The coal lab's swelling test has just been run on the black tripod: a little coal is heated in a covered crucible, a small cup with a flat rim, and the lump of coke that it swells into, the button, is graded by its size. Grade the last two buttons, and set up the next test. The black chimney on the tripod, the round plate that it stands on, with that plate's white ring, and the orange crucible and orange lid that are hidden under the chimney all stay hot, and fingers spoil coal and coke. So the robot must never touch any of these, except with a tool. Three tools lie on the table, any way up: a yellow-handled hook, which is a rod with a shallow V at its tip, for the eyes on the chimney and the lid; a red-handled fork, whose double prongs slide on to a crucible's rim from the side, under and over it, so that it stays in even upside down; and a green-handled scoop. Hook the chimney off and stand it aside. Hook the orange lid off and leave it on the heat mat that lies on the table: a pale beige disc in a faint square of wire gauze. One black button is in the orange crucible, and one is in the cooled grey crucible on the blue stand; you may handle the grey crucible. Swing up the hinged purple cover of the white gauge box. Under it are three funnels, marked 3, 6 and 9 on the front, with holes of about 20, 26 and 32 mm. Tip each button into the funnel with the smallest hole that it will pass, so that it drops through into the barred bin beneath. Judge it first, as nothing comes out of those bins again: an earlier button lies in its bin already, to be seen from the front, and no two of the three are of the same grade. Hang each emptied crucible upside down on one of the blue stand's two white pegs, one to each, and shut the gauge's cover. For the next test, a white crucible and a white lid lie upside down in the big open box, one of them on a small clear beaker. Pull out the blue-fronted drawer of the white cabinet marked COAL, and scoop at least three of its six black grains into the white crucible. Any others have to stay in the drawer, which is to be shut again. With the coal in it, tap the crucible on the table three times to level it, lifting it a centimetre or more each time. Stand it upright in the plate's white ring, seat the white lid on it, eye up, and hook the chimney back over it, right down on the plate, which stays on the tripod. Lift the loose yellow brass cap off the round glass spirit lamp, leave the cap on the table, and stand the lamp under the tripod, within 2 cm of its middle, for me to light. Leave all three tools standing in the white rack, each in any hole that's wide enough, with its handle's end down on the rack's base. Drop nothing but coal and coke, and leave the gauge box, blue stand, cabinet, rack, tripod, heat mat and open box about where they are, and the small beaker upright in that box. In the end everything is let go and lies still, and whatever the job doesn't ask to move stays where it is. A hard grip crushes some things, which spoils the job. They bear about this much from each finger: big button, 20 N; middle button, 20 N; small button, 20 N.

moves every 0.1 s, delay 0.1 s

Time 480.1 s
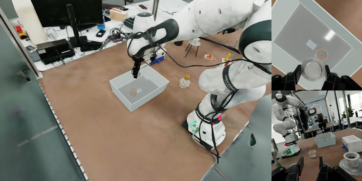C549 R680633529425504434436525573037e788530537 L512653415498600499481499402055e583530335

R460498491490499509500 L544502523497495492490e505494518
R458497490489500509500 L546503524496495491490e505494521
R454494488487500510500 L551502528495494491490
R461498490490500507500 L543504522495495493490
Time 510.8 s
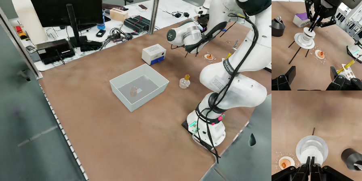C549 R640649538500600500430500571004e754550521 L620646499569545556572448454078e610530385

hold
hold
hold
hold
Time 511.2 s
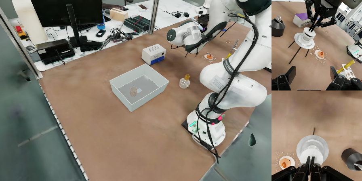C549 R640649538500600500429500571004e754550521 L620646499569545556572448454078e610530385

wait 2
R500501499
R500502499
R500503499
R499504499
R499505500
R499506500
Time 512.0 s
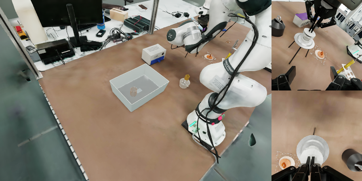C549 R641650538500600500429500571004e754550521 L620646499569545556572448454078e610530385

R499507500
R499508500
R498506500
R498505500
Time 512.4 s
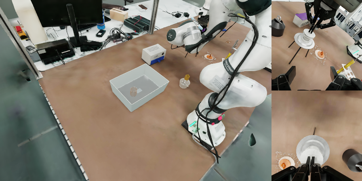C549 R641651538500600500429500571004e754550521 L620646499569545556572448454078e610530385

R497504500
R497503500
R497503500
R497503500
R497503500
R497503500
R497503500
R497503500
R497503500
R497502500
R497502500
R497502500
R497502500499500500526
R498502500499500500526
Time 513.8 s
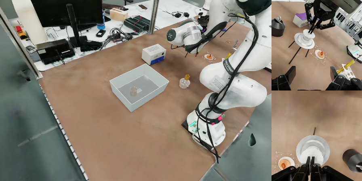C549 R641651538500600500429500571004e754550521 L620646499569545556572448454078e610530385

R498502500499500500525
R499500499499500500513
R499497498
R499497498
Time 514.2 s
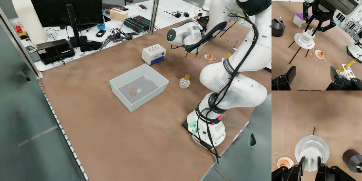C549 R640653538500600500429500571030e753551521 L620646499569545556572448454078e610530385

R499497498
R499497498
R500497498
R500497498
R500497499
R500497499
R500497499
R500497499
R500497499
R501497499
R501498499
R502498499
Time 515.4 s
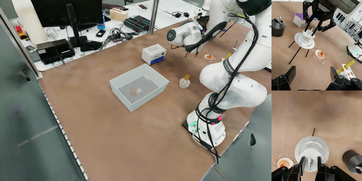C549 R640652538499600499429500571030e753551521 L620646499569546556572448454078e610530385

R502499499
R502499500
R502499500
R502499500
R502499499
R502499499
R502499499
R502499500
R502499500
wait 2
R501484500
R501469500
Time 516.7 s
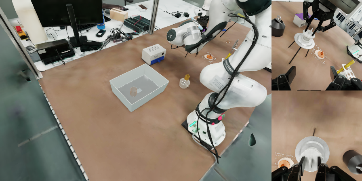C549 R640652538500600499429501571030e754551521 L620646499569546556572448454078e610530385

R509462503496496500500
R518461506491492501500
R530479510485488501512
R538496514481486500512
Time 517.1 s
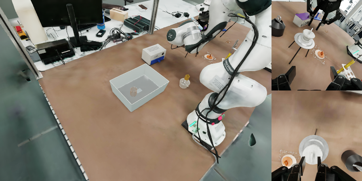C549 R641642539499600492425505565031e756548524 L620646499569546556572448454078e610530385

R545512513479485500511
R548520509479485500500
R548521502478486501500
R547519497477486501500
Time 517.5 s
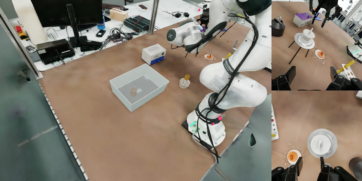C549 R651645543502596472416517552042e760546530 L620646499569546556572448454078e610530385

R546515492477488502500
R545513490476489502500
R543512487476491503500
R543512485475492503500
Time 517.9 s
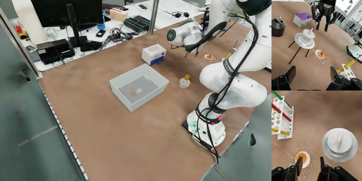C549 R662650542505586449410526534042e762545537 L620646499569546556572448454078e610530385

R541513483475493504500
R539515481475494504500
R537516479475496505500
R535517478475496505500
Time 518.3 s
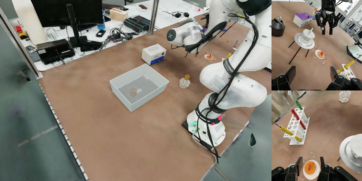C549 R672653537506569428406528519042e763546543 L620646499569546556572448454078e610530385

R535517476475497506500
R534516474475498506500
R533515471475499507500
R532514469475499508500
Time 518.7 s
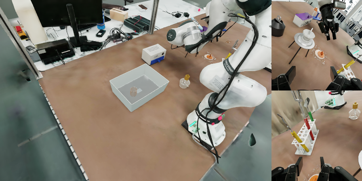C549 R681656530504547412403523508042e763549549 L620646499569546556572448454078e610530385

R531512467475499509500
R531511465476500509500
R528510465478500509500
R526510467480501508500
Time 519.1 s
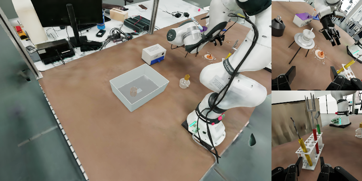C549 R688658521502523403401512501042e762553554 L620646499569546556572448454078e610530385

R523509471483501506500
R518507480489501503500
R516506483492500502500e502508514
R515505485493500501500e504507514
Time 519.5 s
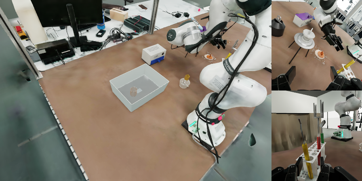C549 R692659514500506400400503500042e760558559 L620646499569546556572448454078e610530385

R515504485493500501500
R516507487494500500500
R517509487495500500500
R517508486495499500500
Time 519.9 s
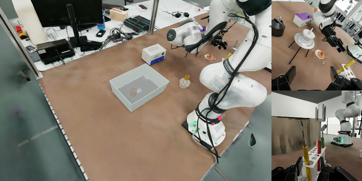C549 R693659511500498400400498500042e760561562 L620646499569546556572448454078e610530385

R516507486495499500500e503508513
R515506487495500499500e505507514
R514506491497500498500
R514509494
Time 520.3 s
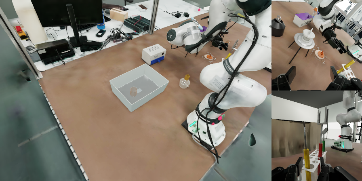C549 R694658509500493400400495501042e760563564 L620646499569546556572448454078e610530385

R514511495502499497500
R514510494502498497500
R514510493503498497500
R514510493503498497500
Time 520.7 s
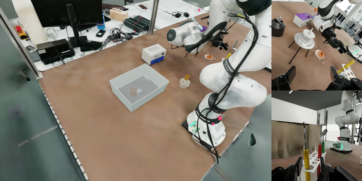C549 R694658509498491400400495502042e761564566 L620646499569546556572448454078e610530385

R514510493503498497500
R514510493503498497500
R514511494503498497500
R513509494503498497500
R511506497502498498500
R508504499502498498500
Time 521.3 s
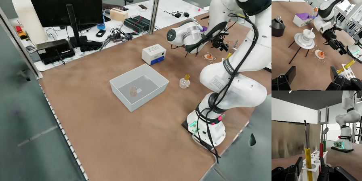C549 R695660507498491400400496502042e761564566 L620646499569546556572448454078e610530385

R507503500502498499500
R507503500502498499500
R507503500502498499500
R507503500502498499500
R507503500502498499500
R506502500
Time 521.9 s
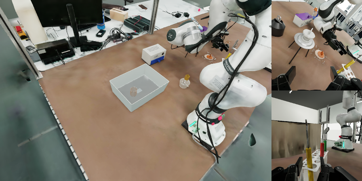C549 R696660507499492400400496501042e761564566 L620646499569546556572448454078e610530385

R504501499
R502500499
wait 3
R503500490500499501500
R505499479498497503500
R506499472498497504500
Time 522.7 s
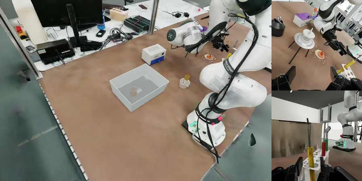C549 R697661506501492400400496500042e761564566 L620646499569546556572448454078e610530385

R506500470497497505500e499505503
R504502477498498503500e501506507
R502502482498499503500
R500501487
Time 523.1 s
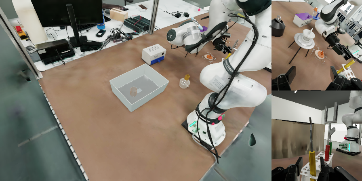C549 R699660498504491400400493496042e761564566 L620646499569546556572448454078e610530385

R500501493
R500502492e504508512
R499502491e505509514
R499501491
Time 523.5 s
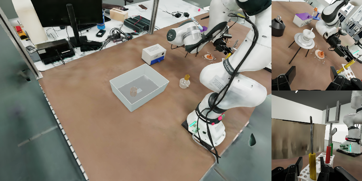C549 R699660494505492400400491496042e762564567 L620646499569546556572448454078e610530385

R499500492
R499501492
R499501490e504510512
R498501492e503509512
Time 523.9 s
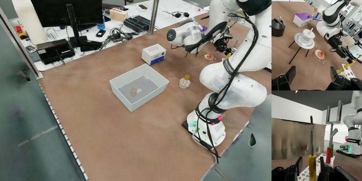C549 R700660492505491401400491496042e763564569 L620646499569546556572448454078e610530385

R497500495
R497500499498501498500
R497502501498501497500
R498502500498500497500
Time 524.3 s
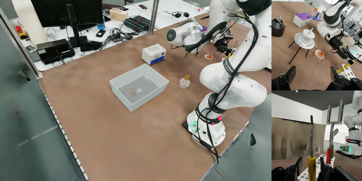C549 R700660491505491400401489496042e764565570 L620646499569546556572448454078e610530385

R498502499498500497500
R498502499498500497500
R497501500
R497501500
R497501500
R497501500
R497501500
R497501500
R497501500
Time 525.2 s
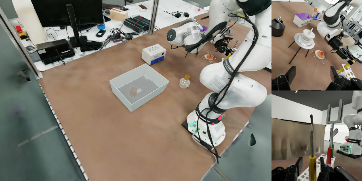C549 R700660491504490401400491497042e764566571 L620645499569545556572448454078e610530385

R496500501
R496500501
R497499501
hold
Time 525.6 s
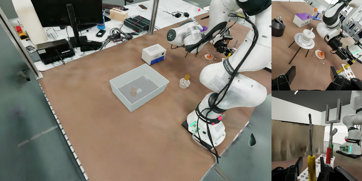C549 R699660491504489401400492497042e764567572 L620645499569545556572448454078e610530385

hold
hold
R500499501501499501460
R500499501501499501460
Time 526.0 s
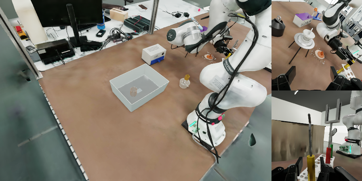C549 R699660491504489401400492497040e764567572 L620645499569545556572448454078e610530385

R500499501500500501460
R500499500500500500475
R501499500500500500484
R501499500500500500484
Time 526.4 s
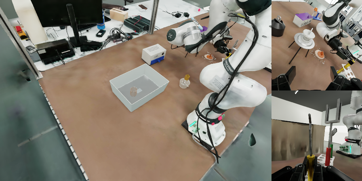C549 R699660491504490401400492497016e764567572 L620645499569545556572448454078e610530385

R501499500500500500484
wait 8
R501496500
R501492501
R502489501
R502486502e512493507
R502481502e517490508
R503477502
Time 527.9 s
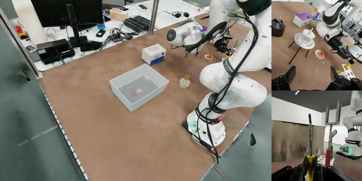C549 R699658491505488401400492496016e765566572 L620645499569545556572448454078e610530385

R504478503
R506479502
R507479501504500500490e519479499
R508476500503499500490e520479499
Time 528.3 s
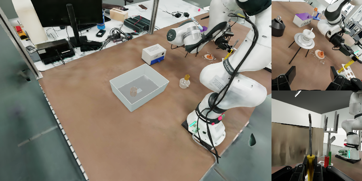C549 R698651492504487401400491497016e770564575 L620645499569545556572448454078e610530385

R507475501503500500490
R507478502503500500490
R507479502503500500490
R507478501503500499490
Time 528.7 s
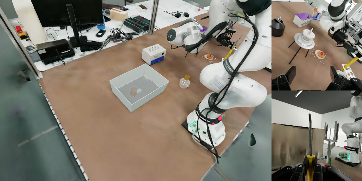C549 R699644493504487401400491497016e774560575 L620645499569545556572448454078e610530385

R507476500e519479495
R506475500e520479495
R506469501
R506466503
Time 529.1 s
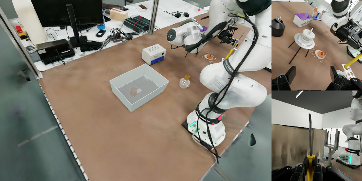C549 R700638493505487401400491496016e777556574 L620645499569545556572448454078e610530385

R503466509505502498490
R500466515508504496490
R492480525512508492490
R486494533516511489490e522465470
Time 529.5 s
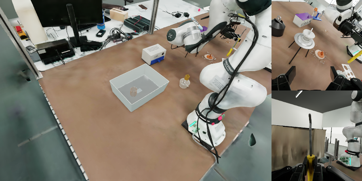C549 R701629497505490401400494496016e783550572 L620645499569545556572448454078e610530385

R487501528514510490490
R484508530515511489490
R482512531516511488490
R484511526513510490490
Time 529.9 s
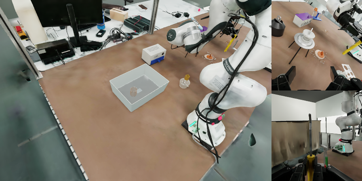C549 R697629507496504400400505504016e788544566 L620645499569545556572448454078e610530385

R483512531515510490490
R481513536517510490490
R483510531515508492490
R482510535517508491490
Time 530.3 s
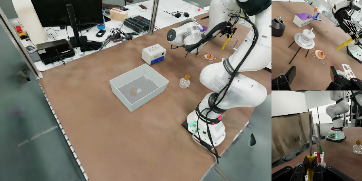C549 R693634515488517402402515515016e789541563 L620645499569545556572448454078e610530385

R481512537519509489490
R484510530517507491490
R483511532518507491490
R481513535520508490490
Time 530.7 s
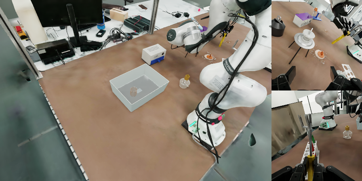C549 R689638526482534408406523527016e790538559 L620645499569545556572448454078e610530385

R484510528517506492490
R482509531518507492490
R481510534520508491490
R478513540523509489490
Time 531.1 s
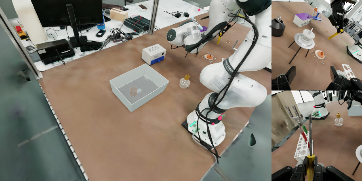C549 R686642534480548414411527536016e789537557 L620645499569545556572448454078e610530385

R477513543524510488490
R476512543525510488490
R476512543525511489490
R477512542525511490490
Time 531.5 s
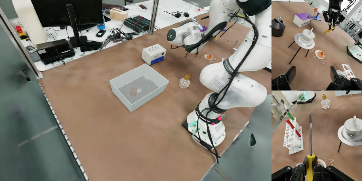C549 R680648548480571432420529553016e787536554 L620645499569545556572448454078e610530385

R477511542524511490490
R478511541524511490490
R477510541524511490490
R476511540524511491490
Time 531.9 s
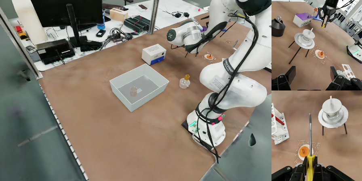C549 R676653560484587453430523568016e784537552 L620645499569545556572448454078e610530385

R475512539523512491490
R474514539523512491490
R473516539522512491490
R472517538522512492490
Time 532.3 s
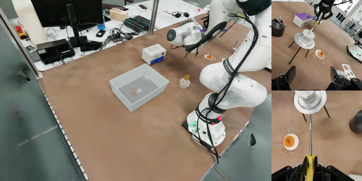C549 R673657572491597478441513580016e779539550 L620645499569545556572448454078e610530385

R471518538522512492490
R471518538523512493490
R471517537523512492490
R472517537523512492490
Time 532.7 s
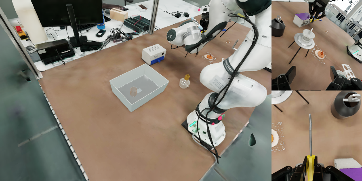C549 R669661581498600499451500587016e772542549 L620645499569545556572448454078e610530385

R473516537523512491490
R471515535522511491490
R470513530520510492490
R471510524517508494490
